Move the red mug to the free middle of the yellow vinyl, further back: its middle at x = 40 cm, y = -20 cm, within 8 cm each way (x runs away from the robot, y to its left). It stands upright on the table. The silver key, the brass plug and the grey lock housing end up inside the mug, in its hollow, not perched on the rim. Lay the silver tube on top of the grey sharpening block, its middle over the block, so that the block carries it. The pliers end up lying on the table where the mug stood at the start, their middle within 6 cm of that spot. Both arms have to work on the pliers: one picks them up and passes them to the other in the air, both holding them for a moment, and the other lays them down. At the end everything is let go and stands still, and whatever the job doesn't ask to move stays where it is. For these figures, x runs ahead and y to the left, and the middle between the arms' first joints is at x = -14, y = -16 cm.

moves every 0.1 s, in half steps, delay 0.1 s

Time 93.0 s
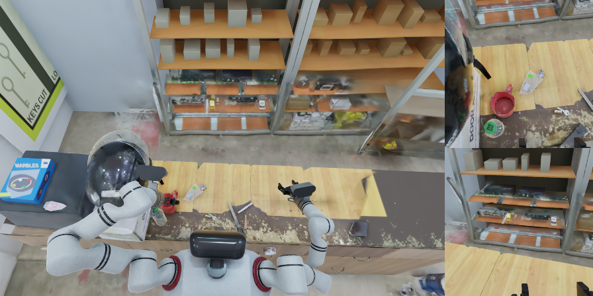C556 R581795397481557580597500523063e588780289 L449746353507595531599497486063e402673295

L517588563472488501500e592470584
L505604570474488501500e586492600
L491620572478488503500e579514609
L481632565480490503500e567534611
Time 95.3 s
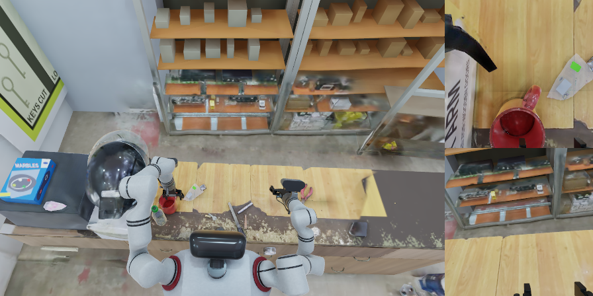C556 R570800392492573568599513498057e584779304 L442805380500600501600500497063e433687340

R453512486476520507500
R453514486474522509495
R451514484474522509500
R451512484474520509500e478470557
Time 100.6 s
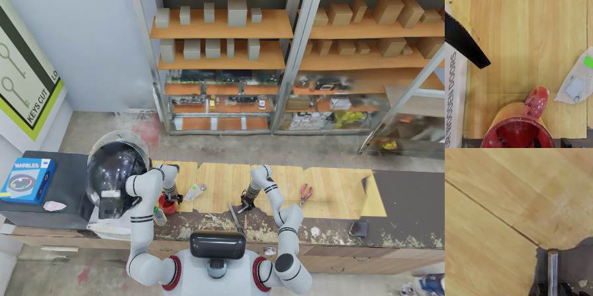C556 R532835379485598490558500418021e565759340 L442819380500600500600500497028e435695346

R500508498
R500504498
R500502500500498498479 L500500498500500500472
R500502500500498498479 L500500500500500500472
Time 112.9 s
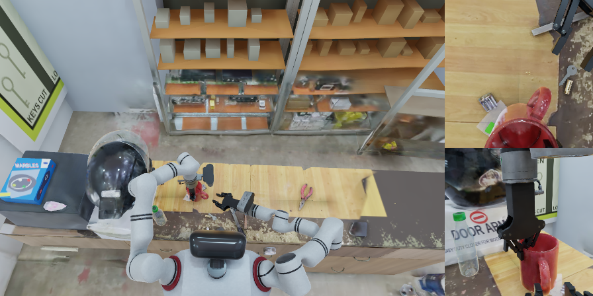C556 R493802380416534543546502589032e604749320 L466808384500600500501500400004e431705350

hold
hold
hold
hold
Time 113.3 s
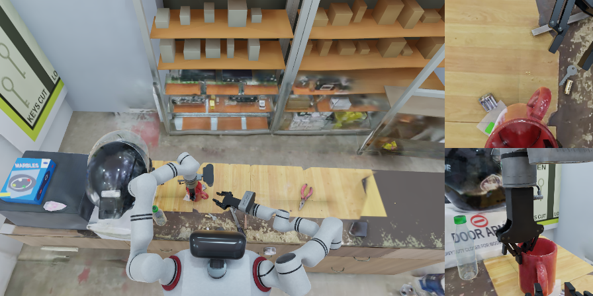C556 R493801381415531543545500589032e603750320 L466808384500600500501500400004e431705350

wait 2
R484506507
R467512515
R459510516
R461508514
R465508514500502502500
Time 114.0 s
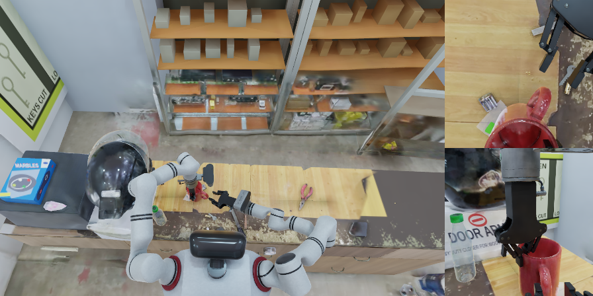C556 R488804384415532543545500589032e599753323 L466808384500600500501500400004e431705350

R467508513
R480504505
R484502507
R482504509
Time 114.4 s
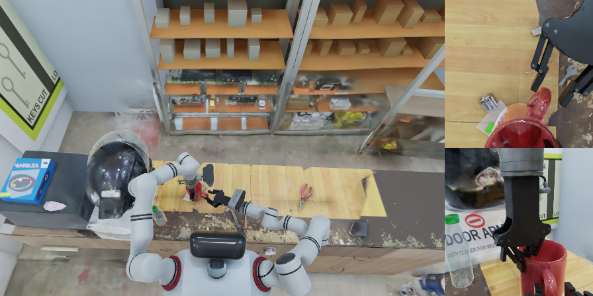C556 R483806386415531543546501589032e595757324 L466808384500600500501500400004e431705350

R484502507
R486500505
R486502509
R486504509
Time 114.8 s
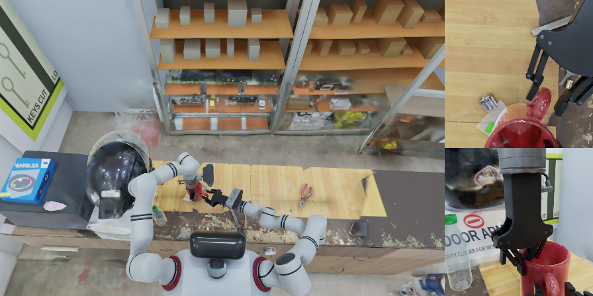C556 R480807387415531543546501589032e593759326 L466808384500600500501500400004e431705350

R490500504
R488500503
R488502505
R492500504500500500468
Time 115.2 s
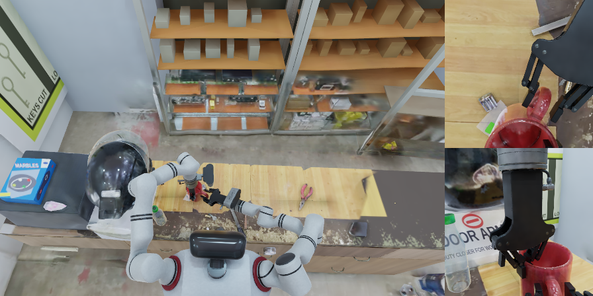C556 R478807388415531543546500589032e591760327 L466808384500600500501500400004e431705350

R496498502500500500468
R498498502500500500480
R498498502500500500491
R498498502500500500491
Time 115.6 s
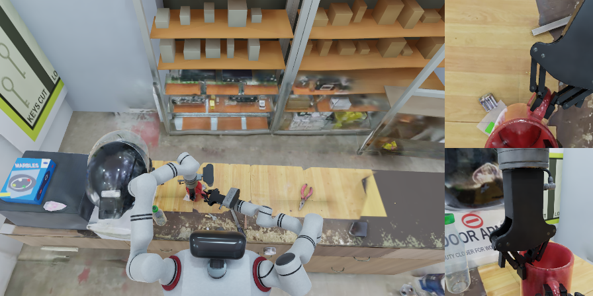C556 R477807388415531543546500589010e590760327 L466808385500600501501501400004e431705350

R498498500500500500491
L502500498498500500521
L502500498498500500521
L500502498500502500516
R498494500
R498494500
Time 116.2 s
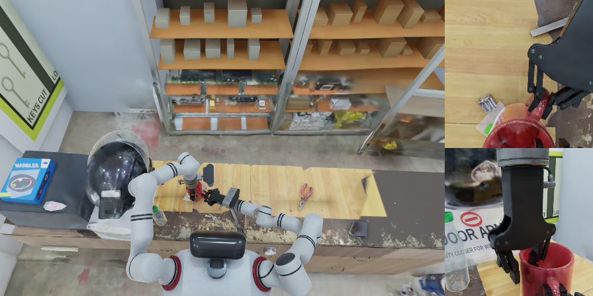C556 R477808388416532544546500589010e590760327 L467808384500600500500500400024e431705350

hold
hold
L498492500
L500484498
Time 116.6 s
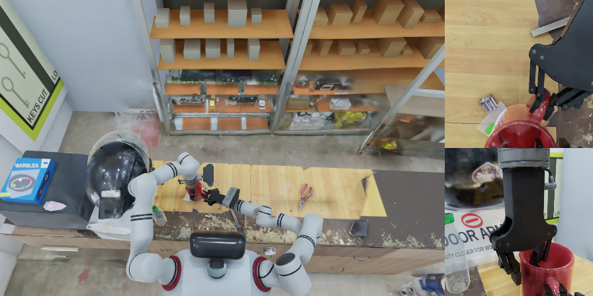C556 R477808388416531543546500589010e590760327 L467808384500600500500500400024e431705350

L502480500
L504478498
L502478500
L502478500
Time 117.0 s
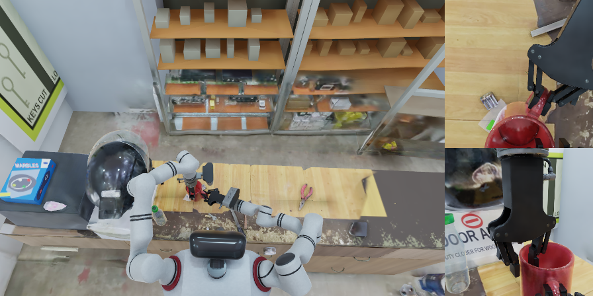C556 R477807388415531543546500589010e590760327 L466804384500600500500500400024e431703349

L504478500
L504478500
L504486500
L502494500
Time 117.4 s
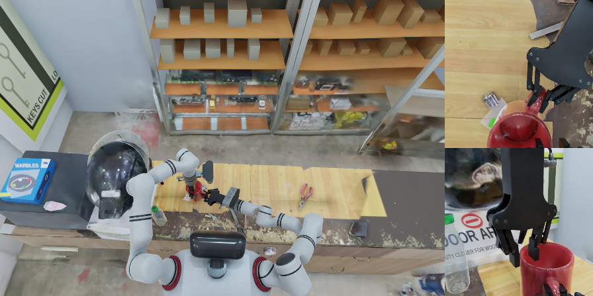C556 R477807388415531543546500589010e590760327 L466800385500600500500500400024e431702348

hold
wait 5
R512504499512502493491
R524508499523504485491
R532518497527506481491
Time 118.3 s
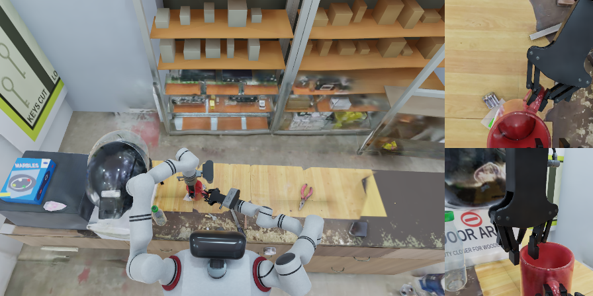C556 R479807389417531546546493588010e591762325 L467800384500600500500500400024e431701348

R532518499527506481491
R532516499527504483491
R532512499529504483491
R532512497529506481491
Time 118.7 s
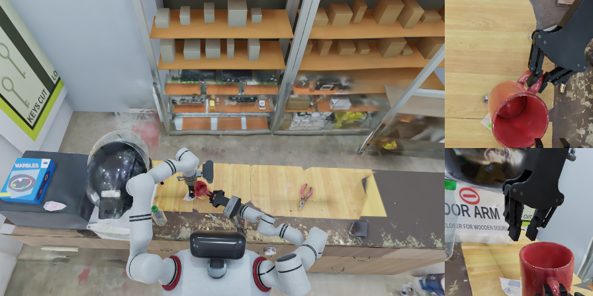C556 R485810389423531555546468583010e592769314 L467800384500600500500500400024e431701348

R530512497529506481491
R530514497529504481491
R532512499529504481491
R530510497529506483491
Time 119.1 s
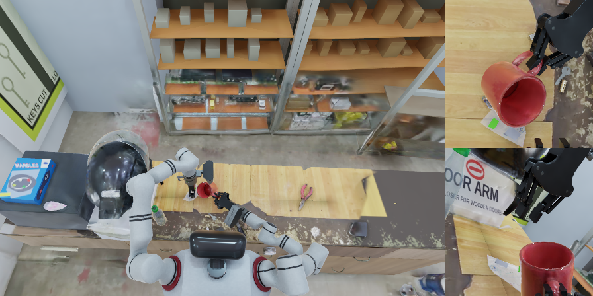C556 R492812389429529564541443571010e591776301 L467800384500600500500500400024e431701348

R530510497529506485491
R528512497527506485491
R530510499527504485491
R526508497525504487491
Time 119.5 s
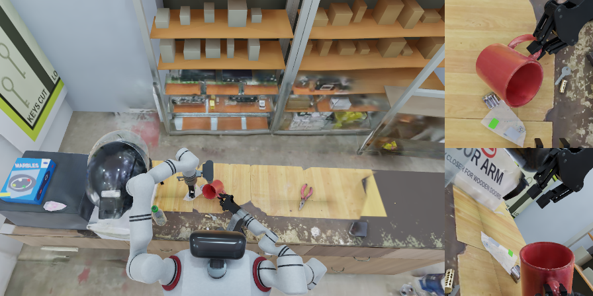C556 R499814389435523572534424555010e587781289 L467800384500600500500500400024e431701348

R524506499523504487491
R510504498514502493491
R510502498512502493491
R512502497516502491491
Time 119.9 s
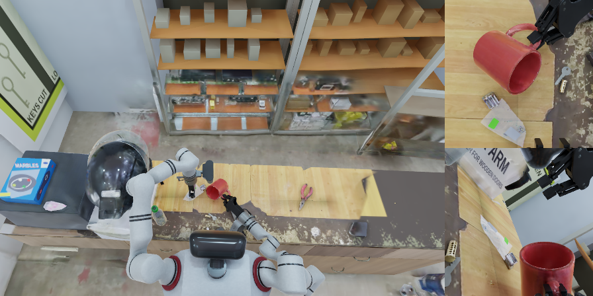C556 R503815388437518576529415544010e584782284 L467800384500600500500500400024e431701348

R514504499514502491491
R510504498512502491491
R510502498514502493491
R510504498514502493491e500500502
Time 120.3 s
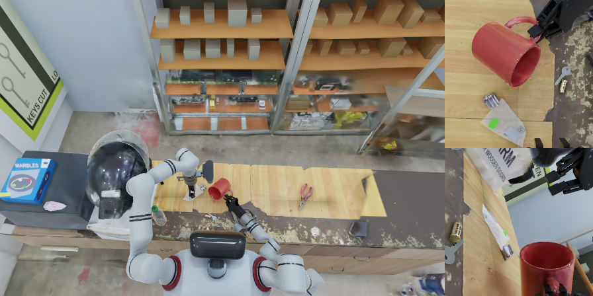C556 R506816388440513579523408533010e582783281 L467800384500600500500500400024e431701348

R506502500510502496491e506498508
hold
hold
R498498498
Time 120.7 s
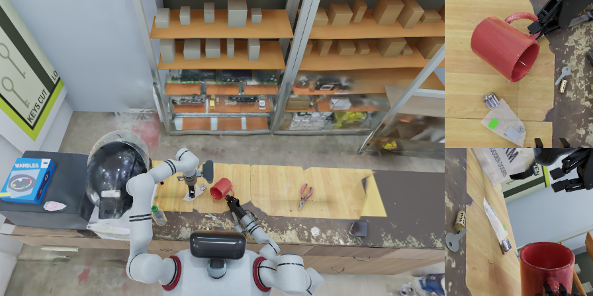C556 R507817389441511580521406528010e582783282 L467800384500600500500500400024e431702348

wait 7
L510510496500510500500e508506504
L533538485500538502500e525520511
L565572469500568504500e547538516
L586592448498588502500e561550517
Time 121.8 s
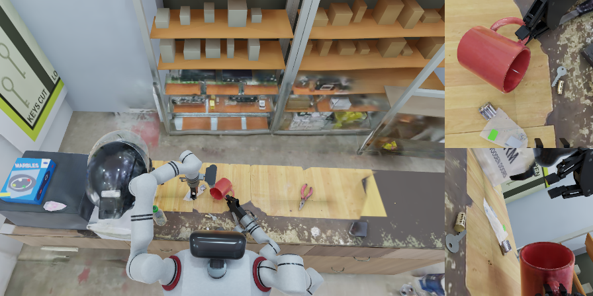C556 R507816388441511580521406528010e582783282 L471805383499600501480501402024e434704349

L591594436498594500500e561552513
L579580434498580498500e552546508
L554552454498552498500e534530503
L523522481500520498500e514512501
